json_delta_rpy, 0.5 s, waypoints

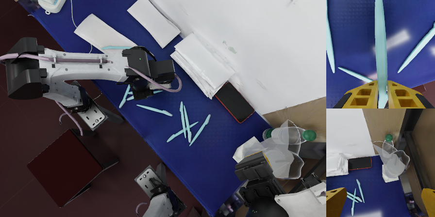R 254 -295 403, 70 -12 -70, -17 -99 0, 94. L 209 99 75, -5 1 -100, -49 -87 1, 10. Camera 146 -80 812, 10 10 -99, 74 -67 0

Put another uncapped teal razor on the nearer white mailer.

{"right": {"position": {"x": -0.1, "y": 0.0, "z": -0.2}}, "left": {"position": {"x": 26.6, "y": 213.5, "z": 3.5}, "rotation": {"roll": -1.1, "pitch": -1.4, "yaw": -9.6}, "grip": 0.00}}
